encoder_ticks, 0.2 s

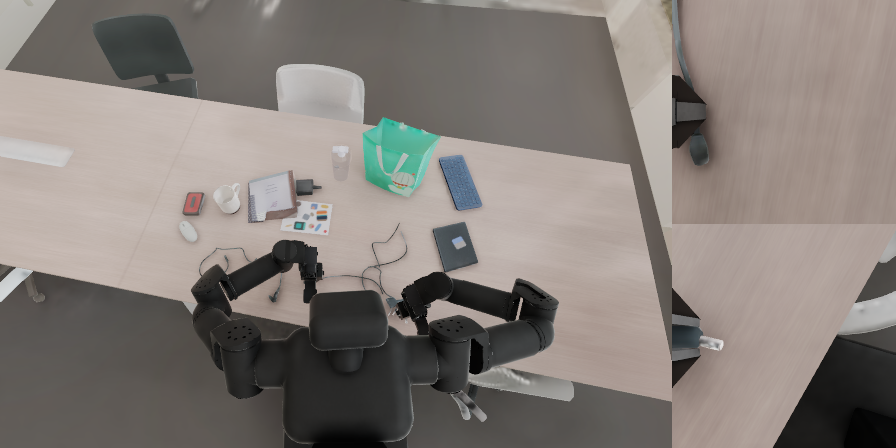R joints -41 -70 82 -127 59 -39 62, 181 -229 44, -1 0 -100, -28 96 1, 17. L joints -44 38 -74 -95 -47 -34 -76, 328 106 18, 0 0 -100, 1 100 0, 0. Camera -45 13 1342, 42 0 -91, -3 -100 -1
1587,1255,2976,600,2721,1600,2753,17,1542,2483,1208,964,1508,1665,1180,0

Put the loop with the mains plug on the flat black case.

1637,1185,2927,593,2743,1595,2701,0,1542,2483,1208,964,1508,1665,1181,0
